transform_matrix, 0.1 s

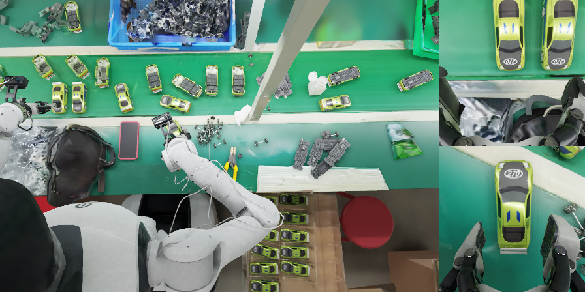R 375 -144 70, 45 21 -87, 41 -91 0, 71. L 512 392 104, 50 0 -86, 0 -100 0, 119. Camera 170 -316 1092, 15 0 -99, -2 -100 0
right matrix: 0.790 0.414 0.452 0.375 0.357 -0.910 0.210 -0.144 0.498 -0.004 -0.867 0.070; gripper: 0.071
left matrix: 0.864 -0.001 0.504 0.512 -0.002 -1.000 0.002 0.392 0.504 -0.003 -0.864 0.104; gripper: 0.119

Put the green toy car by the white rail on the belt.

right matrix: 0.789 0.415 0.452 0.373 0.358 -0.910 0.211 -0.144 0.499 -0.005 -0.867 0.066
left gripper: 0.120
